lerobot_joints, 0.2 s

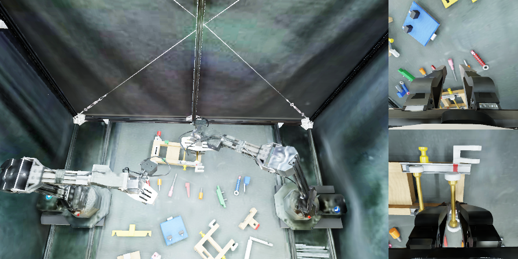R joints -28 32 -17 2 74 67, 222 -17 82, -1 1 -100, -8 -100 -1, 6. L joints 0 -21 32 0 66 -63, -5 186 187, 0 -22 -98, 47 86 -19, 20. Camera -215 28 1236, 44 -2 -90, 1 -100 3
{"right_j1.pos": -28.0, "right_j2.pos": 32.0, "right_j3.pos": -17.4, "right_j4.pos": 1.6, "right_j5.pos": 73.9, "right_j6.pos": 67.0, "right_grip.pos": 10, "left_j1.pos": 0.3, "left_j2.pos": -20.9, "left_j3.pos": 32.4, "left_j4.pos": -0.1, "left_j5.pos": 65.9, "left_j6.pos": -62.6, "left_grip.pos": 33}

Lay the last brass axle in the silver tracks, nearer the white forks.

{"right_j1.pos": -28.1, "right_j2.pos": 32.7, "right_j3.pos": -16.4, "right_j4.pos": 1.6, "right_j5.pos": 72.5, "right_j6.pos": 67.5, "right_grip.pos": 0, "left_j1.pos": 0.3, "left_j2.pos": -20.9, "left_j3.pos": 32.4, "left_j4.pos": -0.1, "left_j5.pos": 65.9, "left_j6.pos": -62.6, "left_grip.pos": 35}
